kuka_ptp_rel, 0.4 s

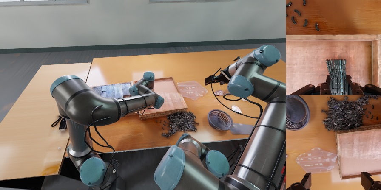R joints 46 -126 111 -94 -70 -41, 375 -365 412, 46 4 -89, 0 100 4, 87. L joints 44 -72 106 -124 -90 -53, 481 -1 90, 0 0 -100, -11 99 0, 28. Camera -118 69 925, 64 -3 -76, -6 -100 -1

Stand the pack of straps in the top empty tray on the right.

L: PTP_REL {A1 -0.04, A2 0.36, A3 0.22, A4 -0.58, A5 0.00, A6 -0.04}
L: GRIP(0.2)
